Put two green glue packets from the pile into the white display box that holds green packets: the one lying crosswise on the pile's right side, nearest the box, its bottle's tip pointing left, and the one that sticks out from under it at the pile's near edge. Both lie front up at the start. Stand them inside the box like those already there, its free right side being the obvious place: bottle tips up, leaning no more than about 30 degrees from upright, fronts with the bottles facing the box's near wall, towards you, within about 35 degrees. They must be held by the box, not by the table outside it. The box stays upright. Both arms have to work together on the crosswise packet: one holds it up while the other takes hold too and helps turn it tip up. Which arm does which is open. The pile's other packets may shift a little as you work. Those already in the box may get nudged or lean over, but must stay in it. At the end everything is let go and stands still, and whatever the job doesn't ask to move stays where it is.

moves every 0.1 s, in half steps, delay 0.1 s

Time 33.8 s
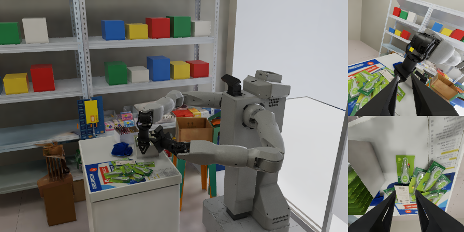C520 R456704652492600503513504401045e501659751 L471669628429499571565460565029e617683580 E500531

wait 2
R500512500
R499524502
R500548506
R499570508
R496556511
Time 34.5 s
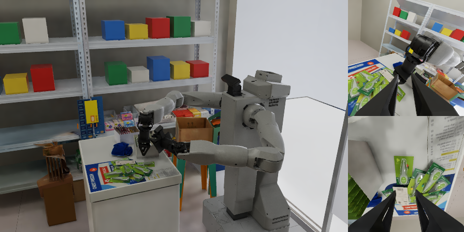C520 R456710652491600502514503401045e501661752 L471669628429499571565460565029e617683580 E500531

R496552511
R495554509501502498500
R495550507
R495544507
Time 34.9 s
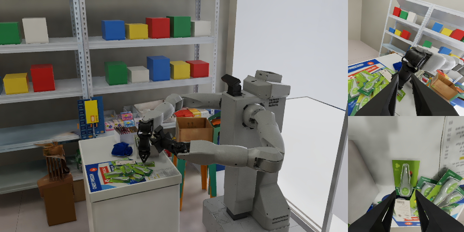C520 R456721653492600503514504401045e500667753 L471669628429499571565460565029e617683580 E500531

R495534509e498532506
R495524507e498530506
R499516504499500497460
R498510506500500500460
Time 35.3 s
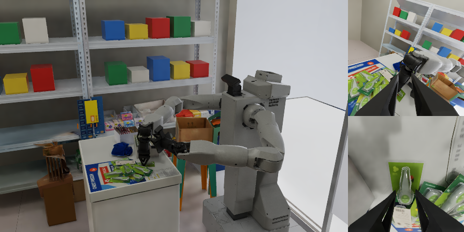C520 R456725653493600502514503401030e500670753 L471669628429499571565460565029e617683580 E500531

R497504508502500501470
R496502505500500500472
R496504505500500500472
R496504505502500501472
R499498508
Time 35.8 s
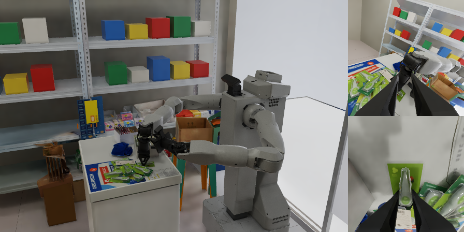C520 R455725654493600502514503401029e500671754 L471669628429499571565460565029e617683580 E500531

R502494511
R507478517496506501490
R508460520489512500490
R501440515483518500490
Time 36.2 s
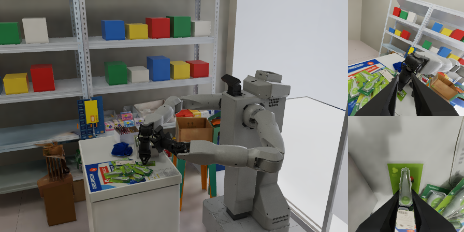C520 R457724657493600502511502401029e499669758 L471669628429499571565460565029e617683580 E500531

R496420505478524501490
R496438501483518500490
R501442498482516502490
R501434496480520501490
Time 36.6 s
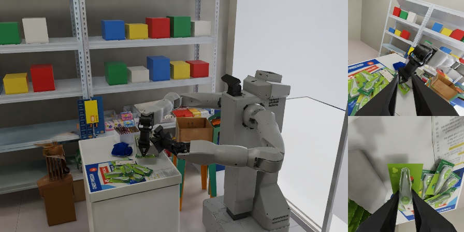C520 R456710658491599489496489401029e497665766 L471669628429499571565460565029e617683580 E500531

R502446501483518500490
R495442502483520500490
R496430501478522501490
R501438498480516501490
